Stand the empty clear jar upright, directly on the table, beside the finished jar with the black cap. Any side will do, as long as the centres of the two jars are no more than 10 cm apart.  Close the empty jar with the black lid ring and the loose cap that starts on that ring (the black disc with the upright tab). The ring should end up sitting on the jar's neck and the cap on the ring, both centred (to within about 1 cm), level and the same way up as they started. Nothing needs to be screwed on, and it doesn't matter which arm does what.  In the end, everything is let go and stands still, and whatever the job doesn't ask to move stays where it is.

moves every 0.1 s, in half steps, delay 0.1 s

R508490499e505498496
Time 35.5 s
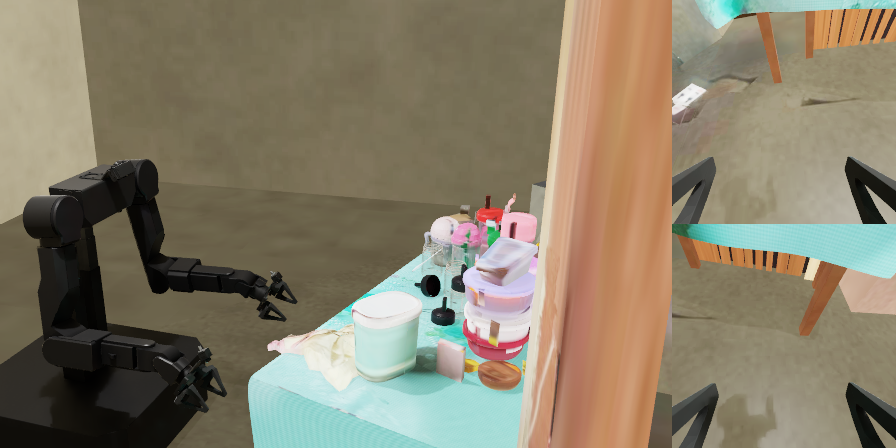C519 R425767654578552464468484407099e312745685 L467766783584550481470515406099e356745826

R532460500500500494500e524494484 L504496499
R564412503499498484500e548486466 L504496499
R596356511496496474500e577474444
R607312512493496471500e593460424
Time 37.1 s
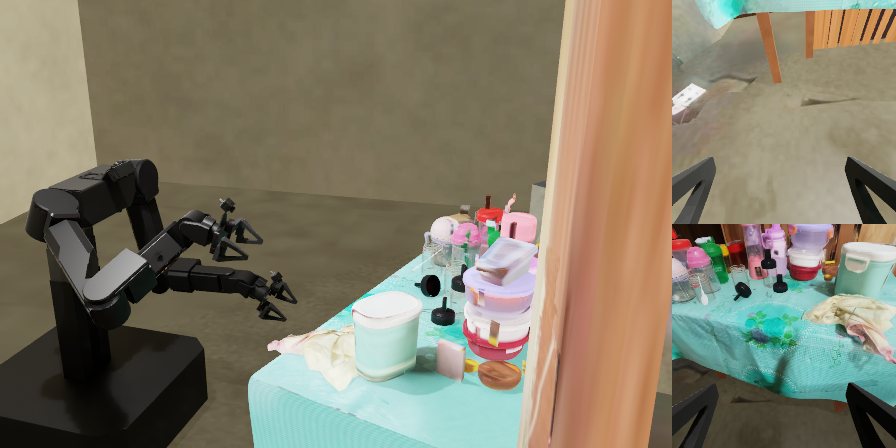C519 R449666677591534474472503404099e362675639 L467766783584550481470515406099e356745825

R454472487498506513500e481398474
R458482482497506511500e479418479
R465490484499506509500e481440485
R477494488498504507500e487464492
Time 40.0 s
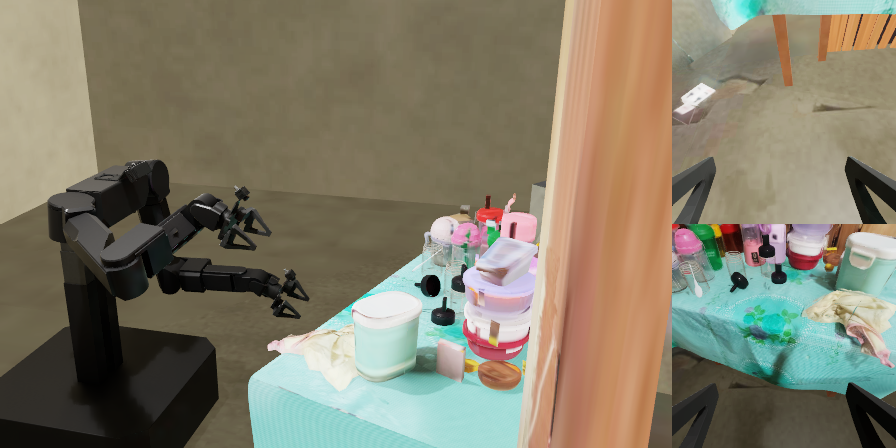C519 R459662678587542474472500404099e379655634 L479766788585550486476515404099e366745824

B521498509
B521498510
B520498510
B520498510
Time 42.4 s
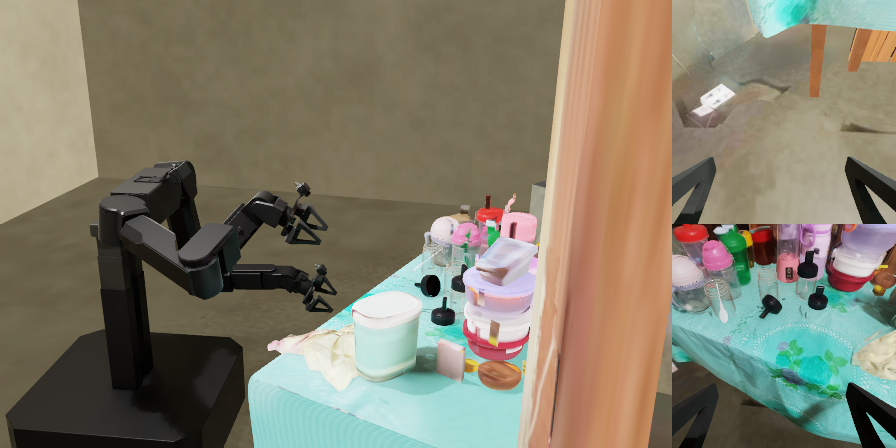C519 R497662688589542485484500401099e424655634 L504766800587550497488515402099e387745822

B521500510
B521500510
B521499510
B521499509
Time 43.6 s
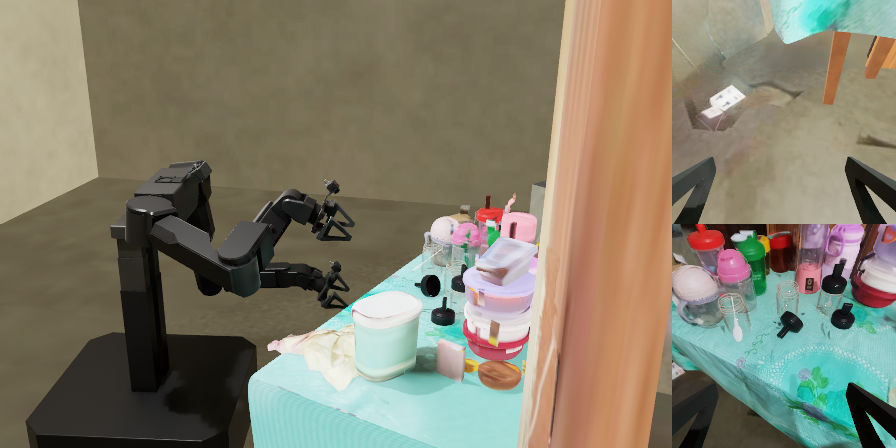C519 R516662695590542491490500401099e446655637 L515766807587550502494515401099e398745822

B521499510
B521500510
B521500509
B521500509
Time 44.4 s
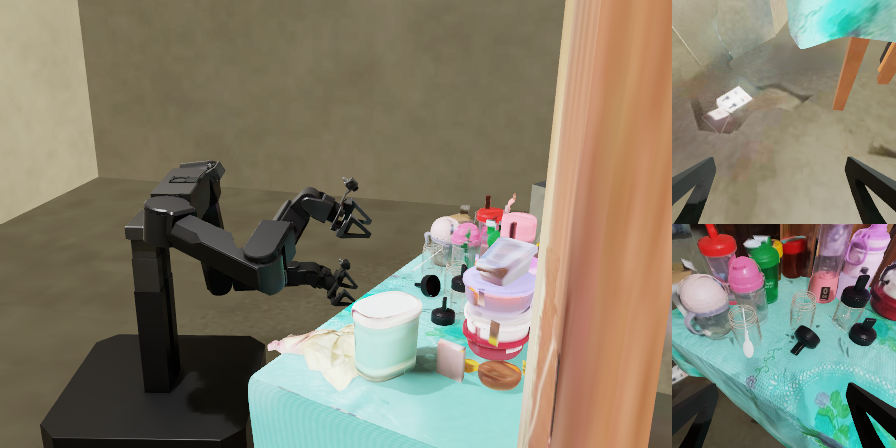C519 R528662700590542494494500400099e461655640 L523766812586550506498515401099e405745822

B521499510
B521499510
B521499510
B521499510
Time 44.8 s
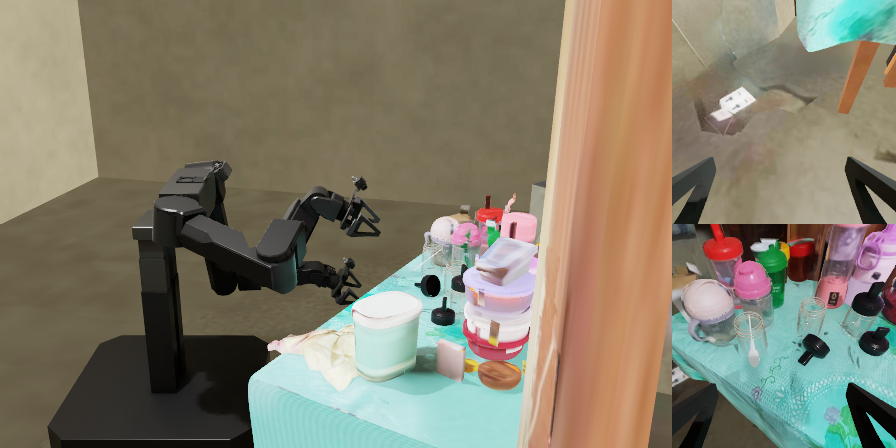C519 R535662704590542497496500400099e469655641 L527766815586550508500515401099e409745823

B521499510
B521499510
B521499510
B521499509
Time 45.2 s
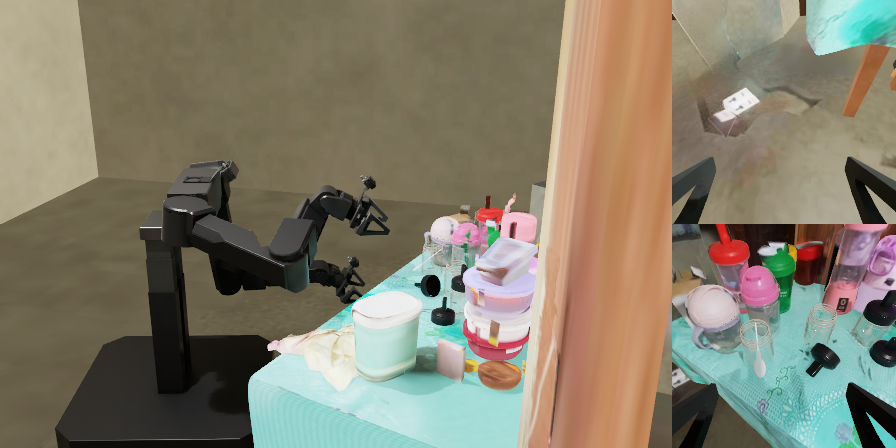C519 R540662706591542498498500400099e475655643 L530766818586550509502515401099e412745823

B521499509
B521499510
B516499507
B511500504
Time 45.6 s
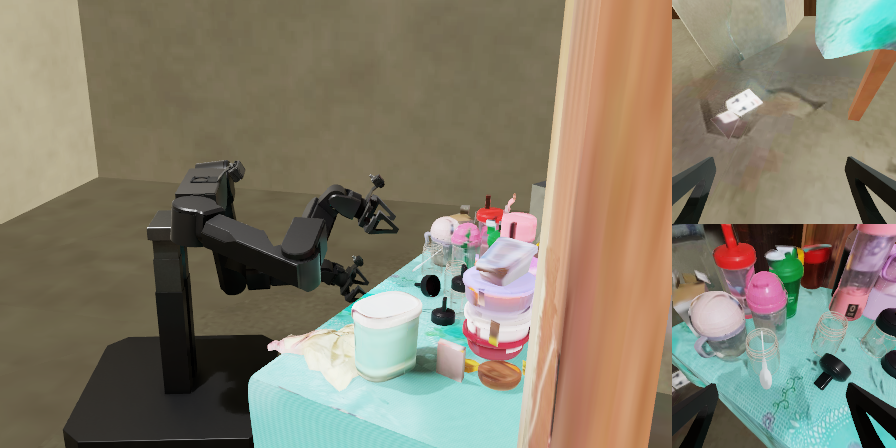C519 R547662709591542500500500400099e482655644 L534766821586550511504515401099e415745823

B507500502
hold
hold
hold
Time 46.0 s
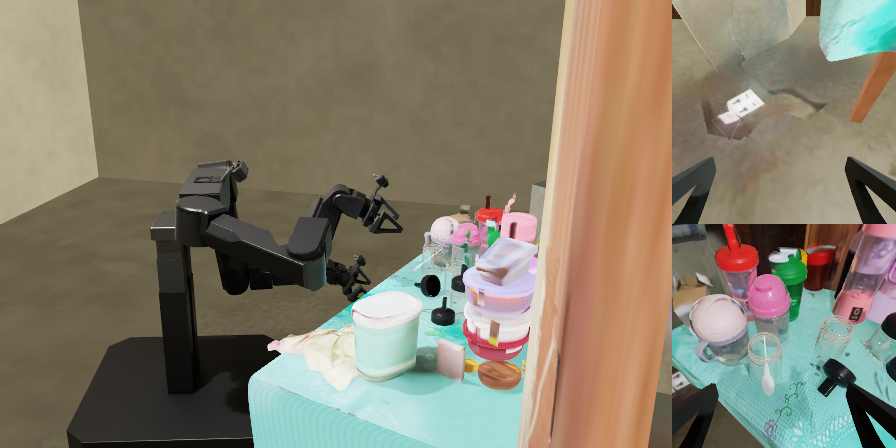C519 R548662709591542500500500400099e484655644 L535766821586550511504515401099e417745823

hold
R512506489502502506500
R525514475501502514500
R544518454503508520492
R555528436503512526492
R549528436503512522500
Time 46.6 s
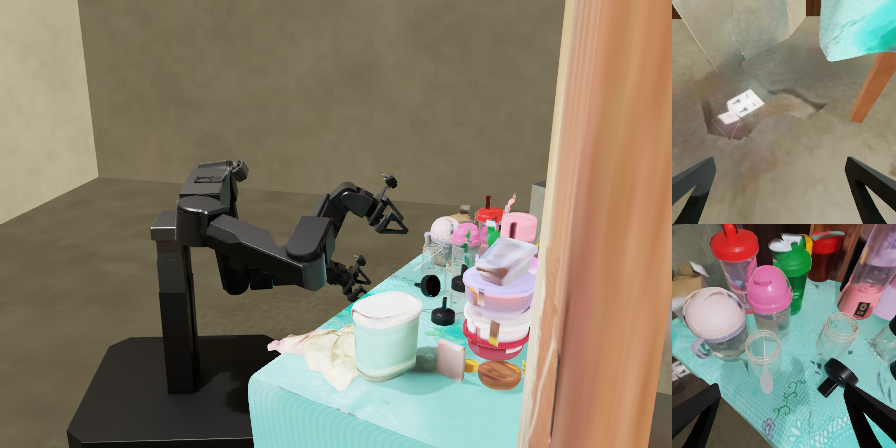C519 R553664706584554502502500400091e483656643 L535766821586550511504515401099e417745823

R549528436503512522495
R551532436503512528495e492482492
R547526438501514524500e494476496
R545510438497512516494
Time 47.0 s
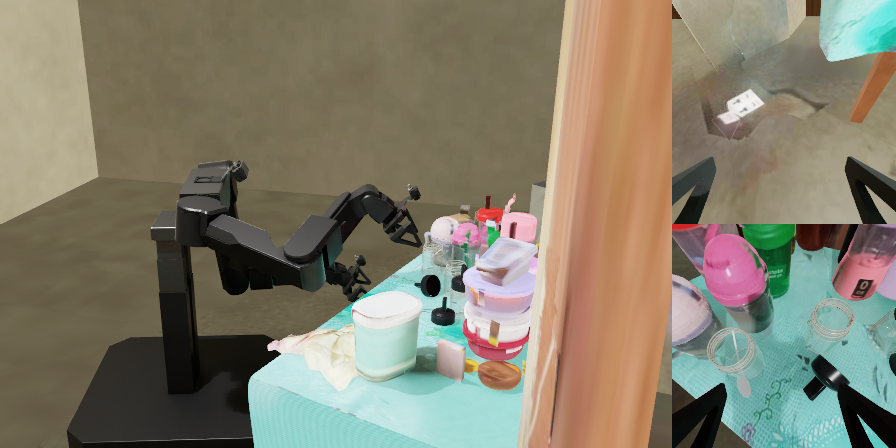C519 R562670698573568499498501400086e482655642 L535766821586550511504515401099e417745823

R538514448499510516494
R534522449501510518500
R530514463501508514500
R523510471502506510500e502476504
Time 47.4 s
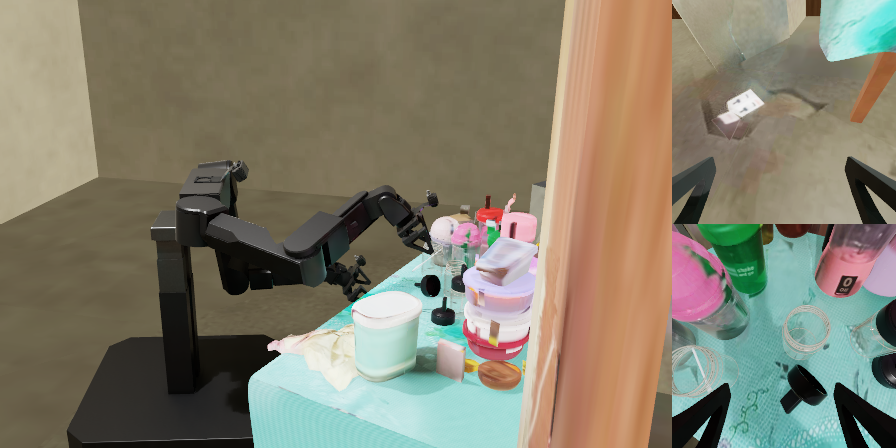C519 R568672690566575497494501400080e482652642 L535766821586550511504515401099e417745823

R519510481500504508500e502474506
R515506479496504506500
R515508481498504506500
R515510487500504506500
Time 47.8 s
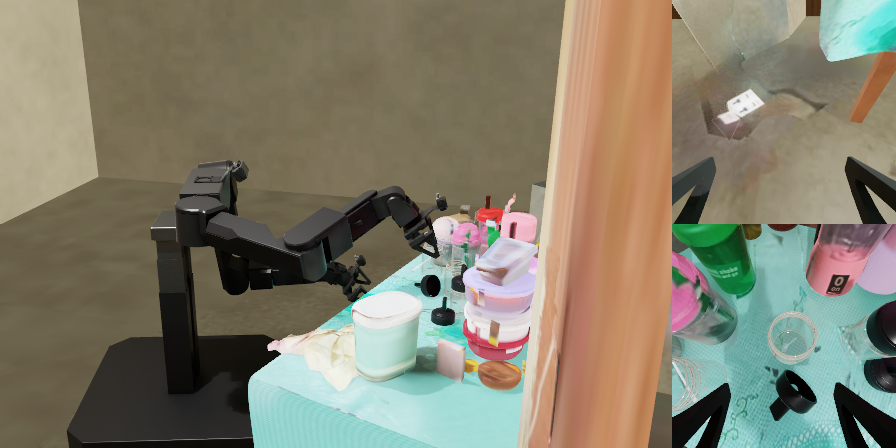C519 R571673686562578496493501400080e482649643 L535766821586550511504515401099e417745823

R512508491500502506500
R512508495500502506500e506482510
R510506498e504480510
R506502498
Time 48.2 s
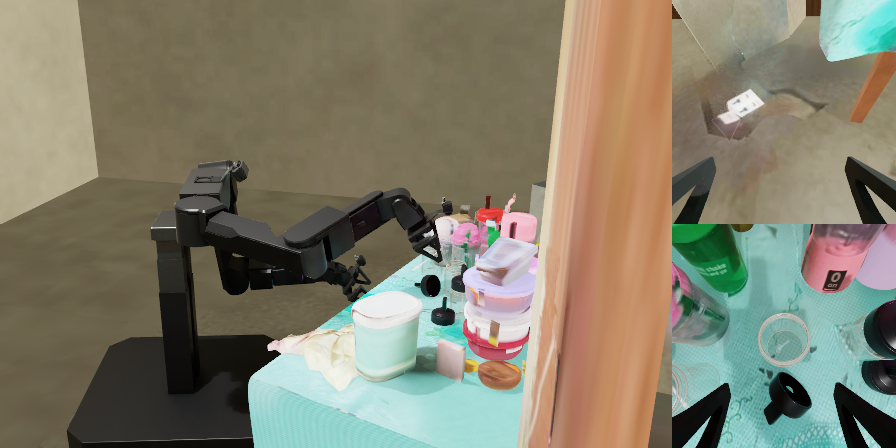C519 R572674684559580496491501400080e483647643 L535766821586550511504515401099e417745823

R504504504
R502506506
R502506506
R502506506
R502504504
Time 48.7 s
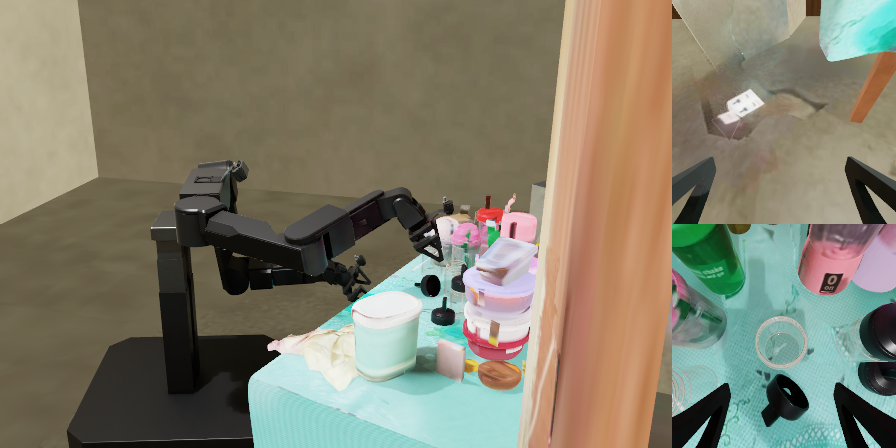C519 R572674685559580495491500400080e483646644 L535766821586550511504515401099e417745823

hold
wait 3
R510516498
R520528497500500502500
R528546495
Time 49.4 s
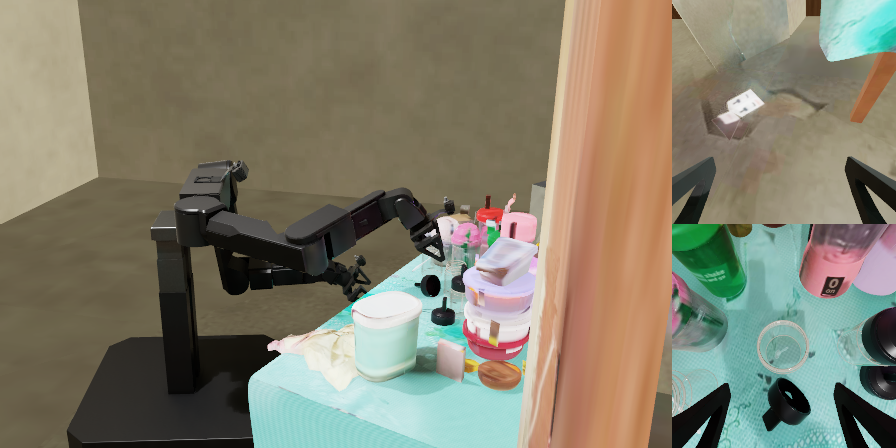C519 R575675685560580495492500400080e484647645 L535766821586550511504515401099e417745823

R532562493
R532566491
R534560491
R530550493
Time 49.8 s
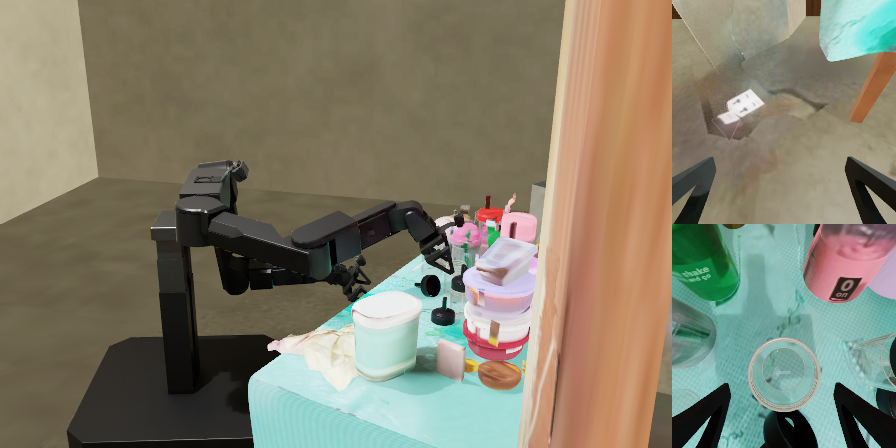C519 R582685684560580495492499400080e487651649 L535766821586550511504515401099e417745823

R524544493
R512526495502500502489
R502512496502500502489
R500502498502502502494
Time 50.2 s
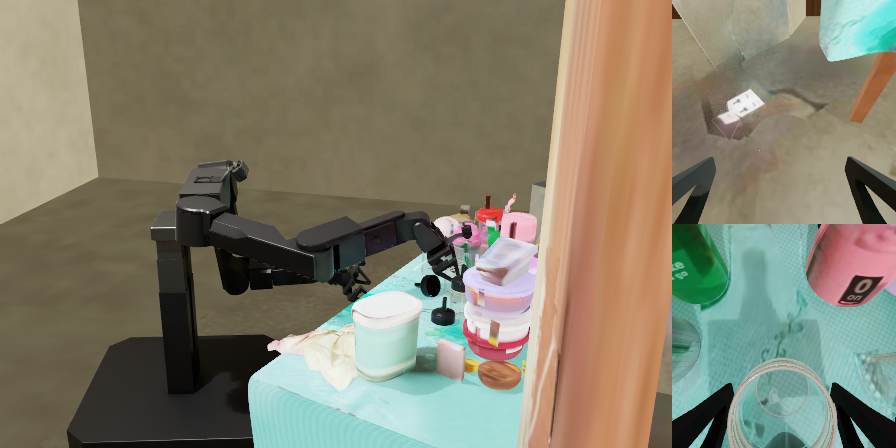C519 R585691684559581495492499400068e489653651 L535766821586550511504515401099e417745823

hold
hold
hold
R500500500500500500477
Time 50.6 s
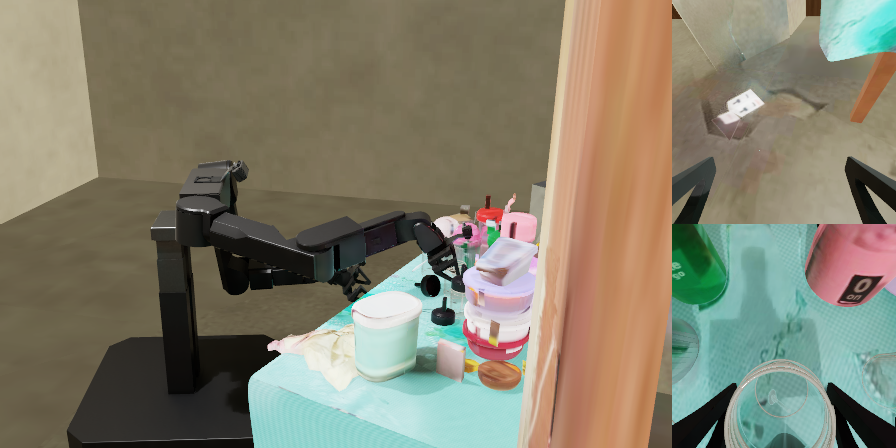C519 R585691684558581495492500400063e489653651 L535766821586550511504515401099e417745823

R498502500500500500477
R498502500500500500488
R500502500500500500490
R500502498500500500490
R500502500500500500490
R500482500
R498464500
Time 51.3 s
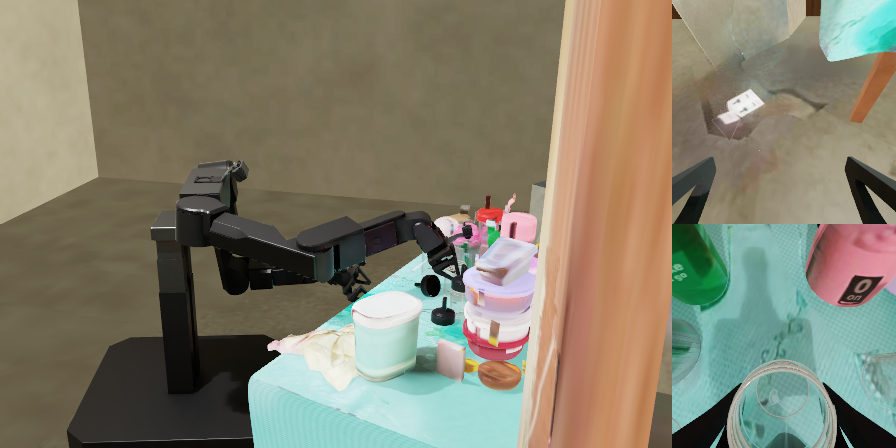C519 R585690684558581495492500400057e489652651 L535766821586550511504515401099e417745823

R500428500
R506392498
R510392496498500492490
R508420498498500494490
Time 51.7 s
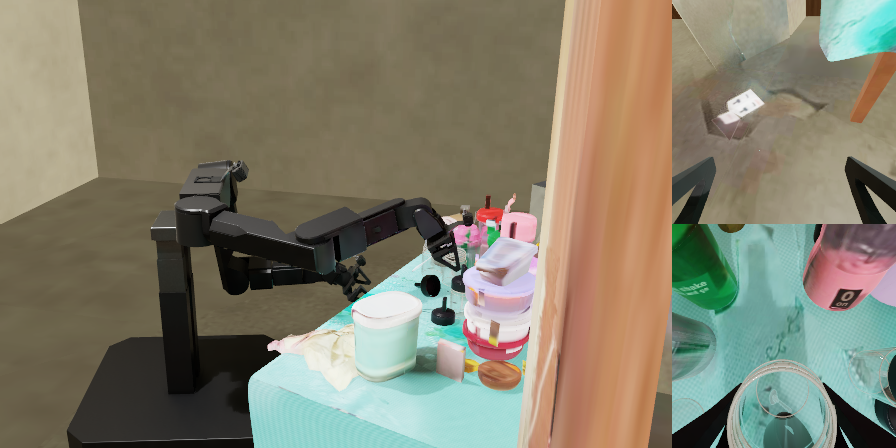C519 R584676684558582496492501400057e489648652 L535766821586550511504515401099e417745823

R504464498
R504484496
R502486496
R502486496
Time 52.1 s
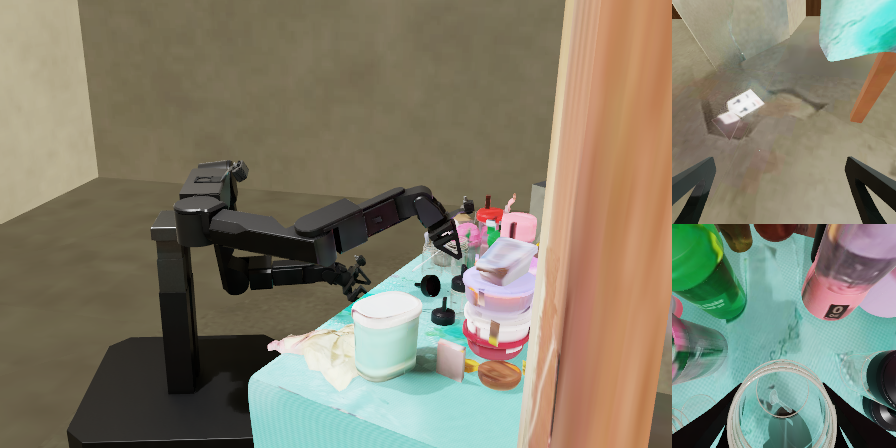C519 R584673684557582496492501400057e488644652 L535766821586550511504515401099e417745823

R502486496
R502486496
R502488496
R502494498
hold
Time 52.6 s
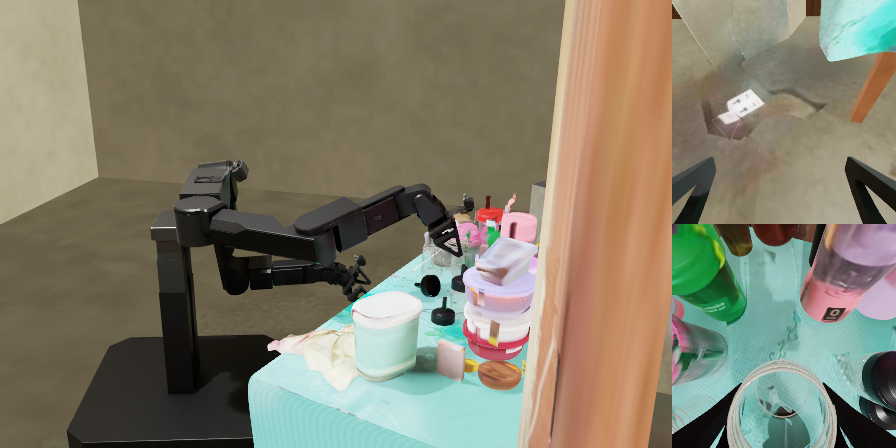C519 R585672684558581496492500400057e488643652 L535766821586550511504515401099e417745823

hold
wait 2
R498494496500506500490
R496488490500512500490
R493486482500520498490
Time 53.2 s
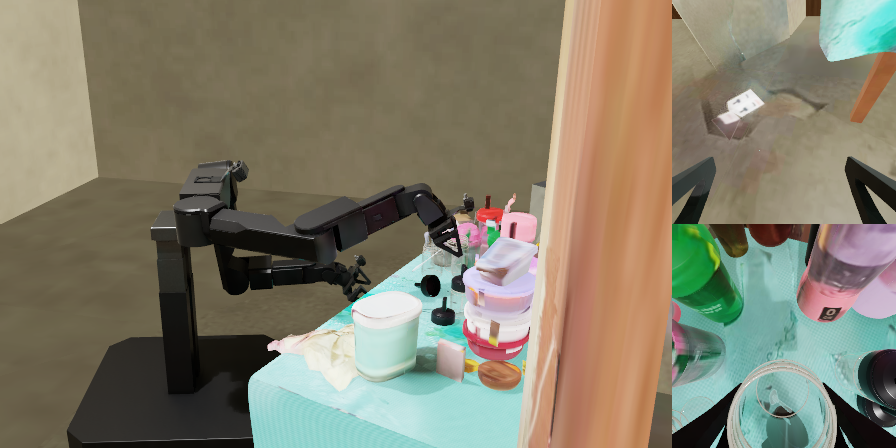C519 R584671682558581493488500401057e488643653 L535766821586550511504515401099e417745823

R489488474500528498490
R485502473498528500490
R485510477498528500490
R489536488500520500490e504502504
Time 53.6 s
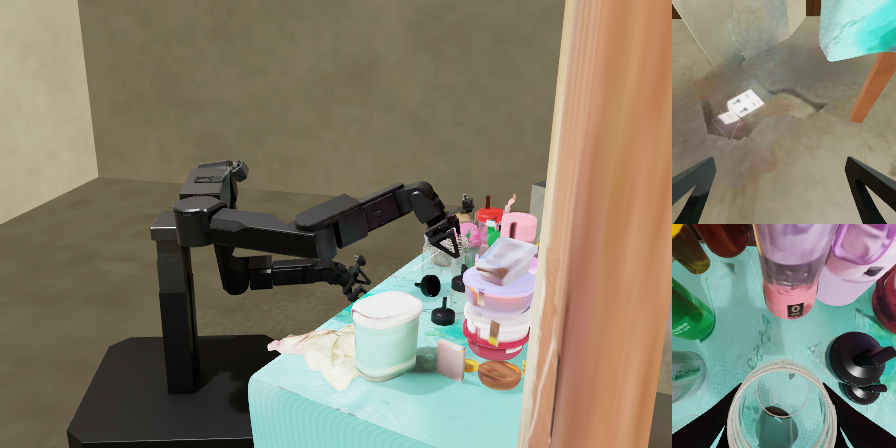C519 R582670674555581479464500407057e489641653 L535766821586550511504515401099e417745823

R492558496500512500490e504516502
R490548502498504504490
R492550502
R494554502
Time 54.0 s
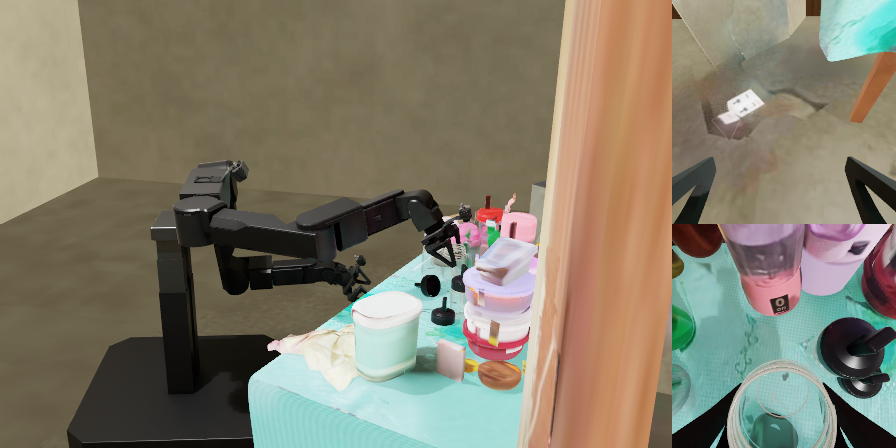C519 R582676673555580475458500409057e489643654 L535766821586550511504515401099e417745823

R494560500
R494552500
R494532502
R494526504
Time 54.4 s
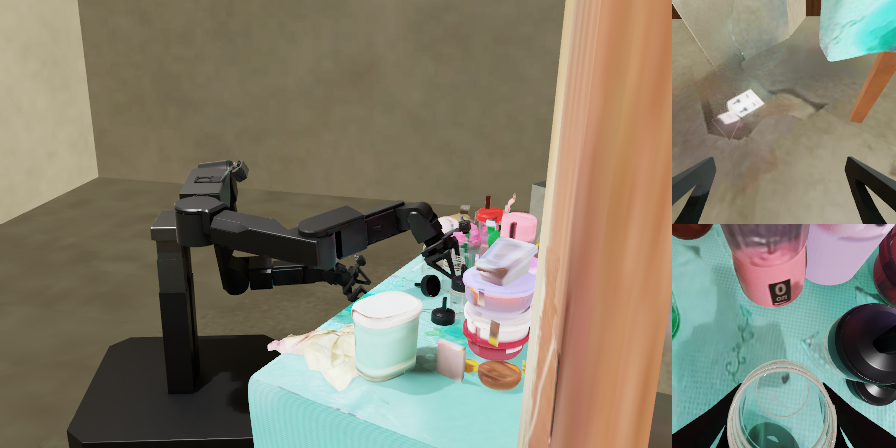C519 R582684674554580474459498409057e490647654 L535766821586550511504515401099e417745823

R494526502
R494530500
R494530500
R494528500
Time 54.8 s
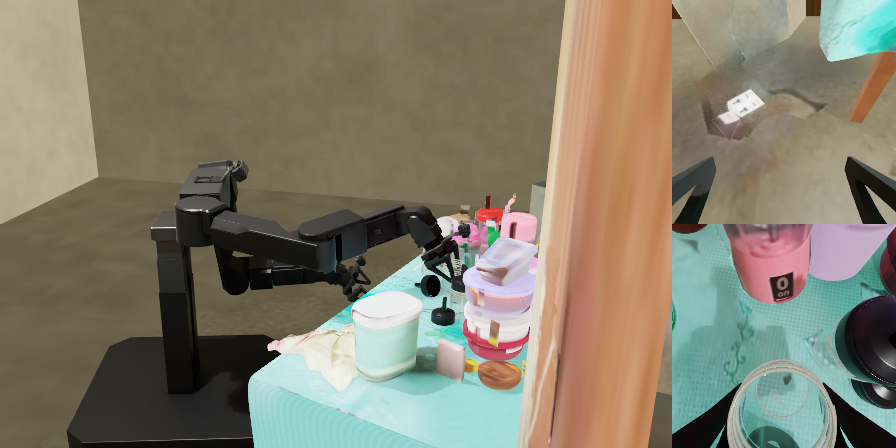C519 R582687674554580474459498409057e490649654 L535766821586550511504515401099e417745823

R494526500
R494522500
R492516500
R494512500
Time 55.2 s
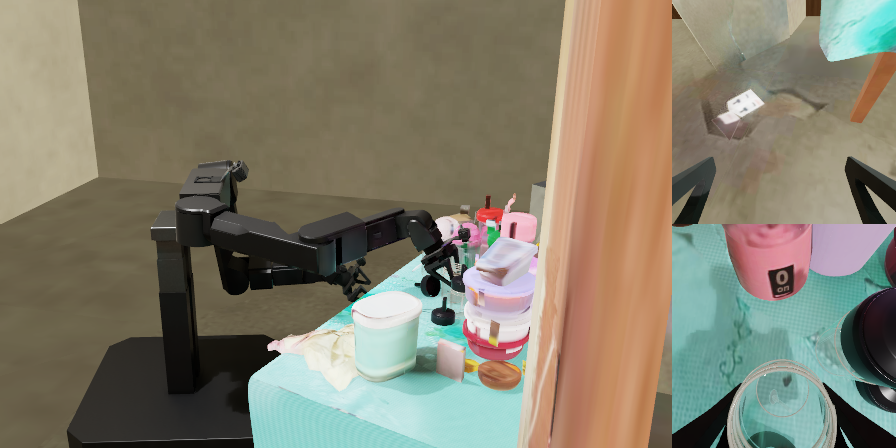C519 R582689674554580474459498409057e490650654 L535766821586550511504515401099e417745823

R494512500
R494512500
R494512498
R494510496
R496506494
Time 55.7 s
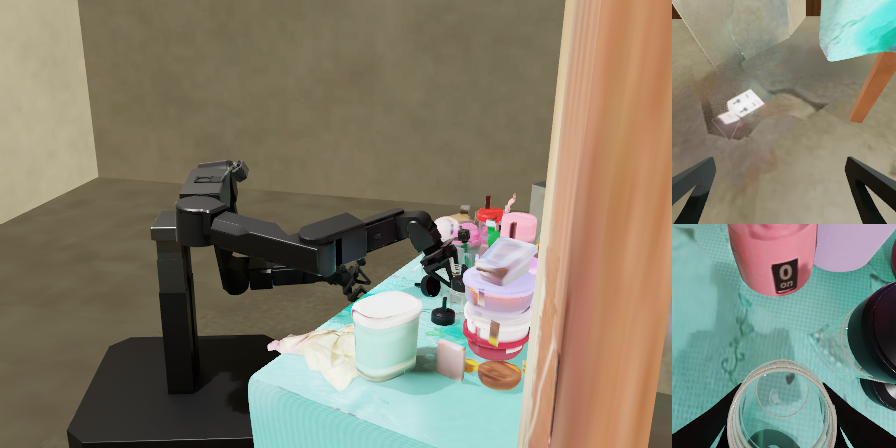C519 R581690675554581475460499408057e490651654 L535766821586550511504515401099e417745823

R498502494
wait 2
R498506500
R498510500
R500512500
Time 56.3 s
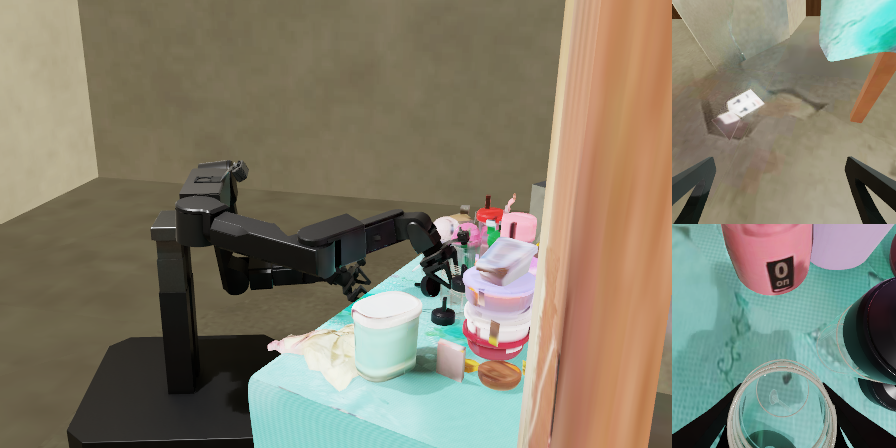C519 R581690674554580476459500409057e490651653 L535766821586550511504515401099e417745823

R500514500
R498514500
R500500500500500500490
hold
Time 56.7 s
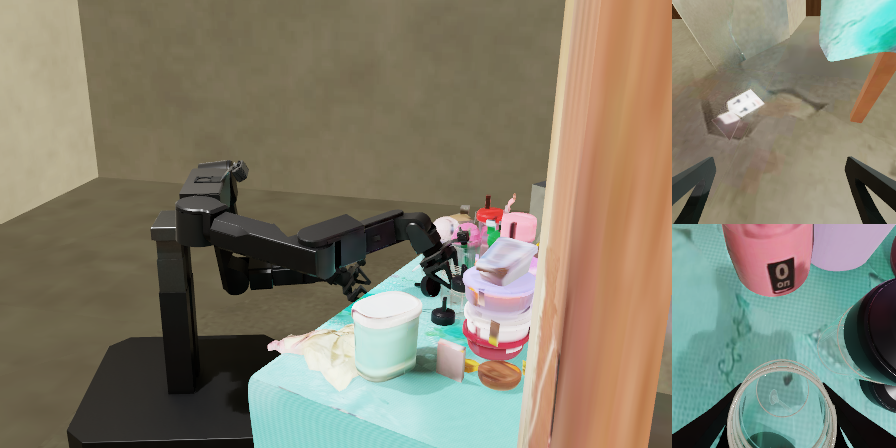C519 R581690674555580476459500409057e490652653 L535766821586550511504515401099e417745823

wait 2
R500500500500500500518
R500500500500500500518
R500500500500500500513
hold
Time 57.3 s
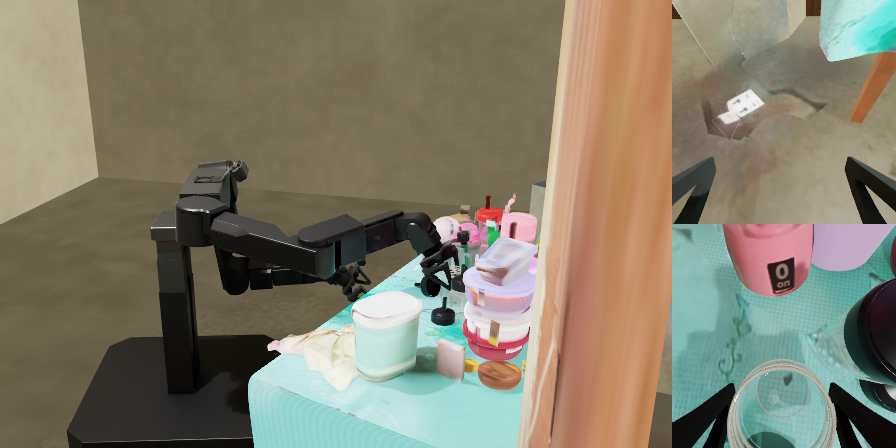C519 R581690674555580476459500409073e489651652 L535766821586550511504515401099e417745823

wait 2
R486482505
R473462513
R458434510498496498500
R446414508496492494500
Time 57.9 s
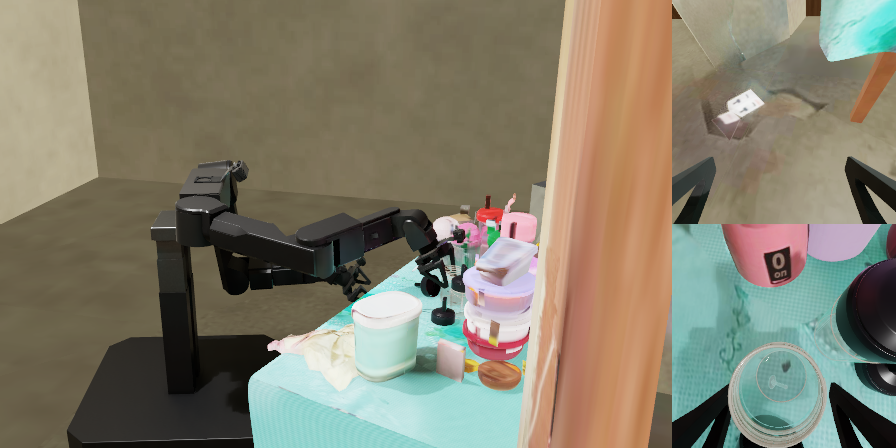C519 R576686676553582477459501409073e487650649 L535766821586550511504515401099e417745823

R451444478495480488500
R462482456495468486500
R463518434496470490500
R463528432498470492500
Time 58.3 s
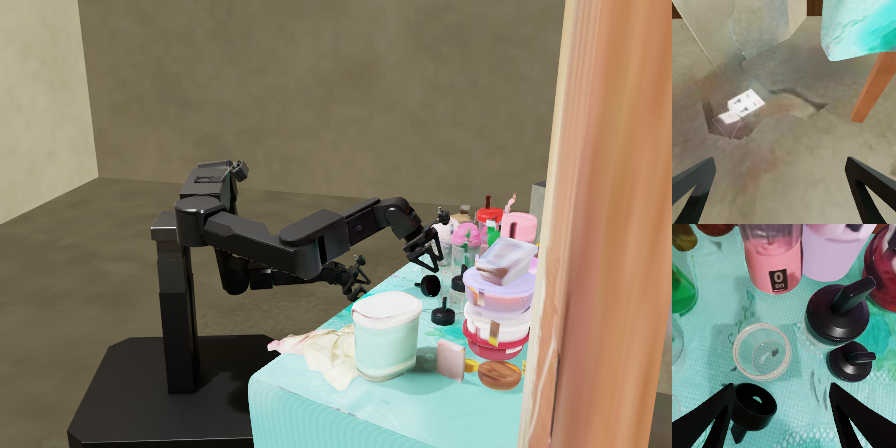C519 R567679667565575487480501402073e475648635 L535766821586550511504515401099e417745823

R476518459500480496500
R476514455500482494500
R478512455498474490500
R474518449498484496500
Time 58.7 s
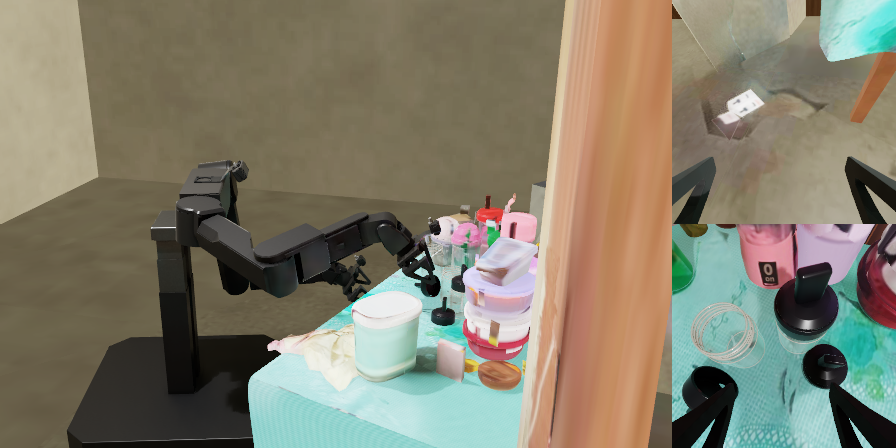C519 R564681660570571499497501400073e464651626 L535766821586550511504515401099e417745823

R480518449500490498500
R487510467500484494500
R486516459498488496500
R486514457498494498500
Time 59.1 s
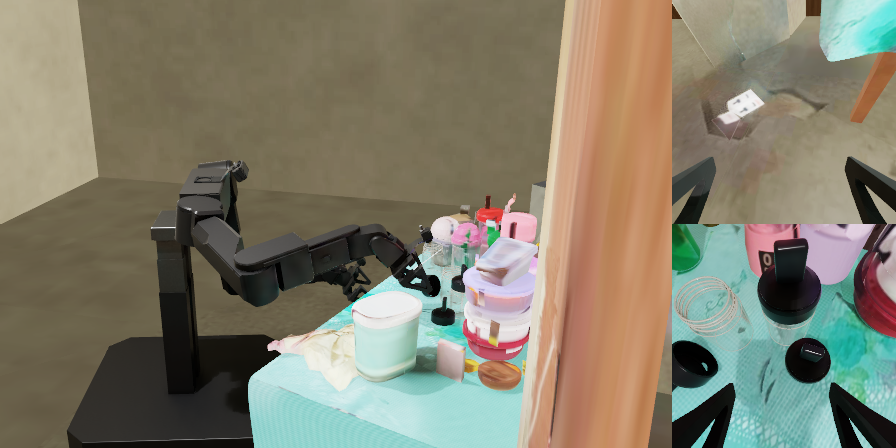C519 R559683653572569506508500400073e455653620 L535766821586550511504515401099e417745823

R493510468500496498500
R497510474500496498500
R497512472500498500500
R495510472500498500500
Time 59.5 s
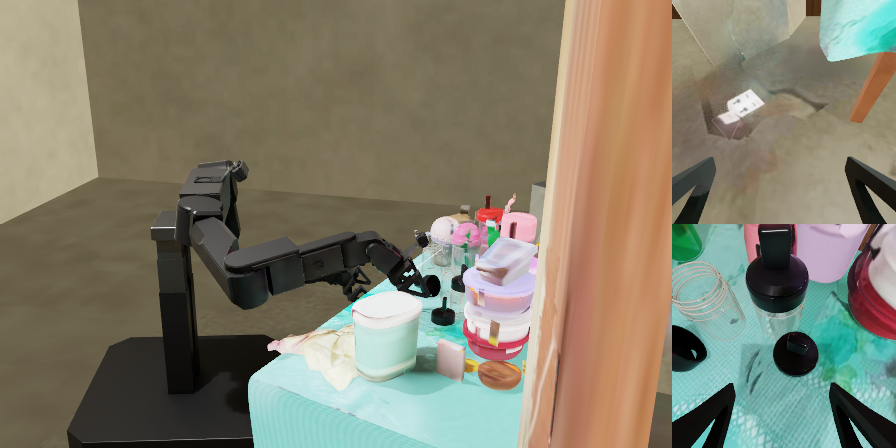C519 R558684649573568510513500401073e450653617 L535766821586550511504515401099e417745823

R497508474500498498500
R497508474500498500500
R497510476
R499508480
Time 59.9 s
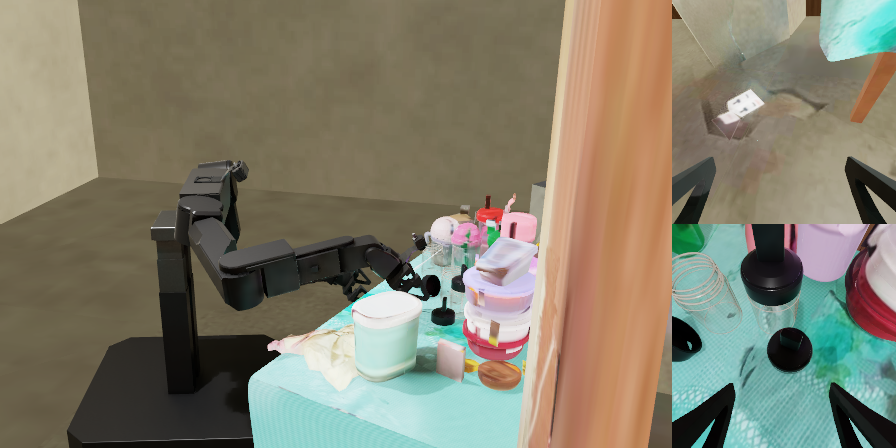C519 R557684647573567512517499401073e448653616 L535766821586550511504515401099e417745823

R501508486
R502506490
R502506490
R502506490
R502506490
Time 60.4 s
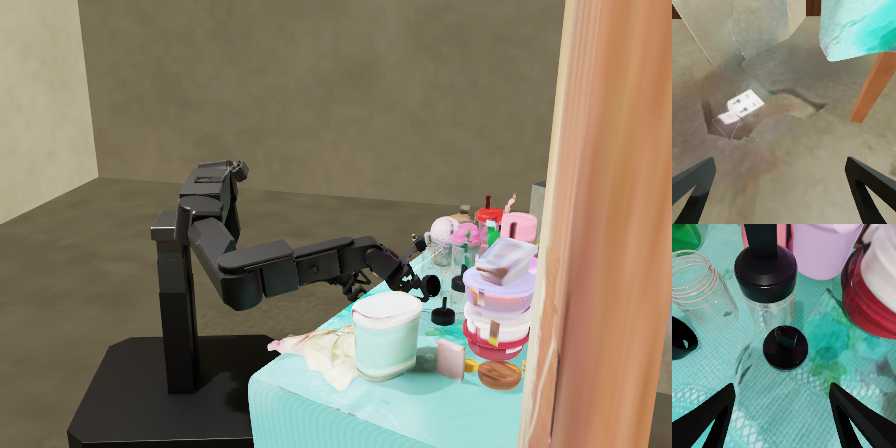C519 R557684646573567511516499401073e447653616 L535766821586550511504515401099e417745823

R502504494
hold
hold
hold
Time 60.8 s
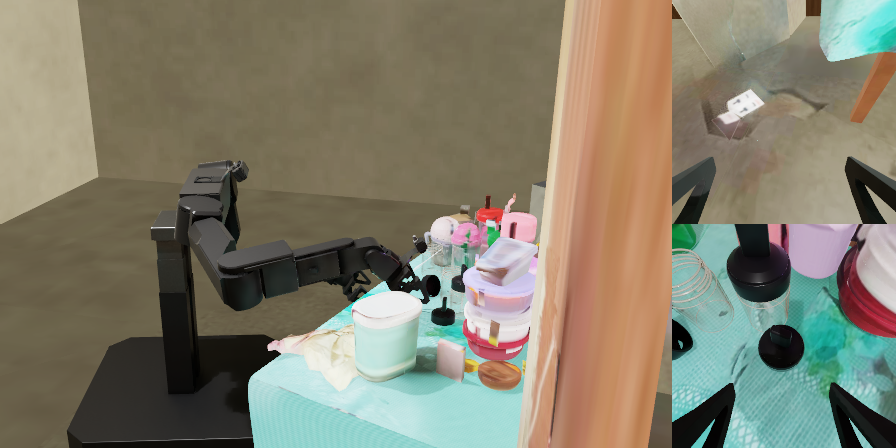C519 R557685645573567511515499401073e448653617 L535766821586550511504515401099e417745823

R518520505502498498500
R534536509
R544552510
R547548524
R541544520
